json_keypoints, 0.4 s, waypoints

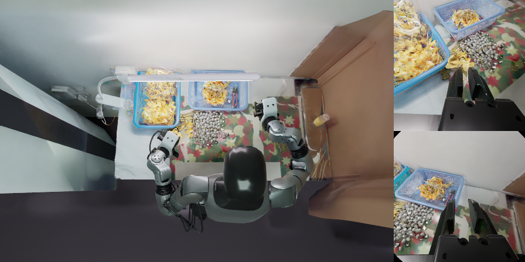R 353 -93 183, 82 26 -51, 30 -95 -1, 22. L 200 234 106, 71 -38 -60, -49 -87 -3, 10. Camera 2 133 1129, 22 2 -98, 8 -100 0
{"right": {"points": [254.5, -124.4, 244.3, 346.6, -72.7, 183.4, 359.3, -113.2, 183.2]}, "left": {"points": [115.3, 278.8, 178.2, 192.8, 220.5, 105.8, 207.3, 246.6, 106.6]}}

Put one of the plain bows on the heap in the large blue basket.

{"right": {"points": [254.6, -124.3, 244.2, 346.8, -73.2, 183.3, 359.3, -112.9, 183.1]}, "left": {"points": [134.2, 287.0, 211.8, 226.3, 242.4, 148.1, 233.8, 263.8, 148.0]}}
